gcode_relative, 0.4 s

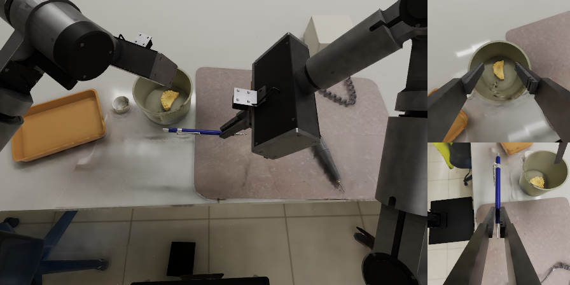R 468 -76 164, 5 53 -85, 99 -11 -2, 8. L 634 68 130, 46 -21 -87, -43 -90 -1, 49. Camera 269 -41 555, 41 -3 -91, -4 -100 1

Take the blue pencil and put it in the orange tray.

T1 G91 G1 X-3.1 Y2.2 Z5.9 A0.6 B-0.5 C2.9 S0.4
T2 G91 G1 X-0.6 Y1.2 Z-2.2 A0.0 B-0.3 C0.0 S49.2
